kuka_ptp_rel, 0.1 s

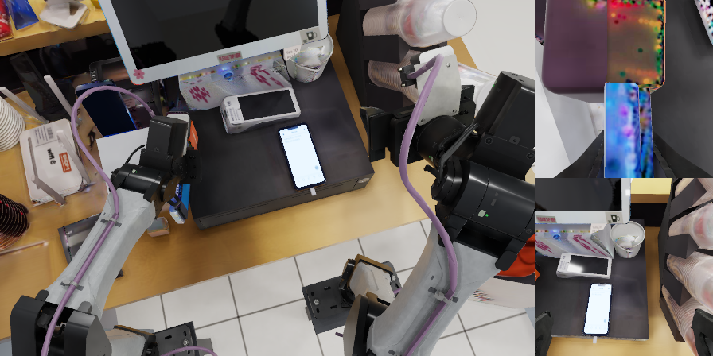R joints -40 66 114 -90 -33 -26, 203 -280 460, 83 2 -56, 3 -100 0, 89. L joints -31 88 66 -35 -7 -12, 348 48 161, 52 -17 -84, -29 -96 1, 20. Camera -26 -26 963, 33 -10 -94, -28 -96 0

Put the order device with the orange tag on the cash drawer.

R: GRIP(89.4)
L: PTP_REL {A1 -0.06, A2 -0.02, A3 -0.02, A4 -0.07, A5 -0.04, A6 -0.15}
L: GRIP(0.0)
